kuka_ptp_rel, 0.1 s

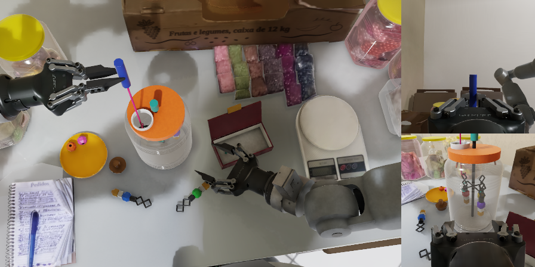R joints -3 31 -92 131 56 3 35, 333 0 113, 59 66 -47, 75 -67 0, 70. L joints 42 -25 -4 -94 -73 3 75, 413 131 406, -2 -99 11, -100 2 1, 13. Camera 100 53 980, 32 -6 -95, -17 -99 0

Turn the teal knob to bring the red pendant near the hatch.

R: GRIP(70.4)
L: PTP_REL {A1 0.58, A2 0.51, A3 -0.16, A4 -0.46, A5 -0.33, A6 -0.31, A7 -0.11}
L: GRIP(0.0)
